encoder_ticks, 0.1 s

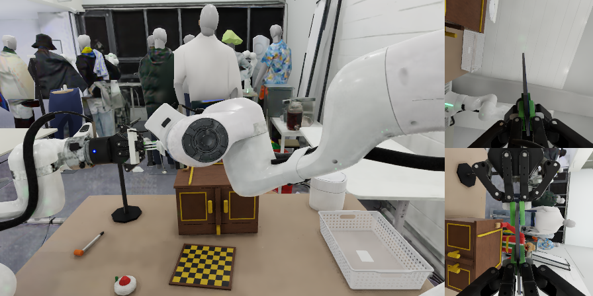R joints 9 -17 45 -123 -77 152 12, 407 109 390, 90 31 -31, 29 9 95, 6. L joints -86 -78 65 -150 -34 153 -11, 421 166 380, 8 -99 8, 28 9 95, 6. Camera -309 -22 623, 94 0 -33, 0 -100 -1
2150,1851,2562,654,1174,3779,2180,6,1075,1160,2784,343,1666,3792,1924,6

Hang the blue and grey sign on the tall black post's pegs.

2150,1851,2562,653,1174,3778,2180,2,1073,1160,2785,343,1666,3792,1924,0
